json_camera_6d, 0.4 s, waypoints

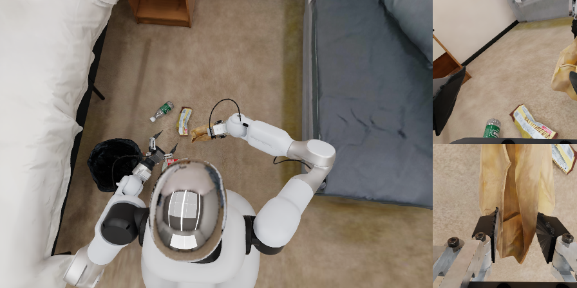R -15 -72 1307, -36 3 93, -23 -97 -6, 32. L -227 -35 1171, 54 -76 37, 67 65 36, 97. Camera 1438, 1 -29 -96
{"right": {"position": [-0.015, -0.072, 1.307], "rotation": [-0.905, 0.233, -0.355, -0.228, -0.972, -0.055], "gripper": 0.032}, "left": {"position": [-0.227, -0.035, 1.171], "rotation": [0.516, -0.053, -0.855, 0.668, 0.649, 0.364], "gripper": 0.097}}

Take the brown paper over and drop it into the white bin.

{"right": {"position": [-0.020, -0.054, 1.261], "rotation": [-0.904, 0.221, -0.366, -0.162, -0.969, -0.186], "gripper": 0.001}, "left": {"position": [-0.206, -0.009, 1.173], "rotation": [0.611, 0.052, -0.790, 0.498, 0.751, 0.434], "gripper": 0.095}}
